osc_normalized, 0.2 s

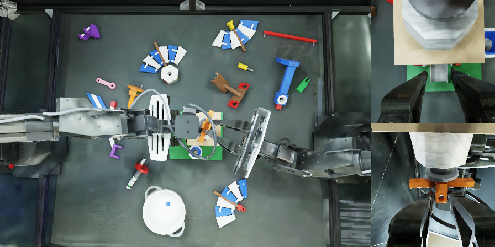R 39 -50 206, 35 94 1, -94 35 0, 15. L 42 22 91, 1 -51 -86, -100 -1 -1, 28. Camera 2 -4 694, 9 2 -100, 1 -100 -2

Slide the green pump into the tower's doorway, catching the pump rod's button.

[0.005, -0.003, 0.004, -0.004, -0.005, -0.004, 0.08, 0.002, -0.002, 0.000, 0.000, 0.000, 0.000, 1.00]
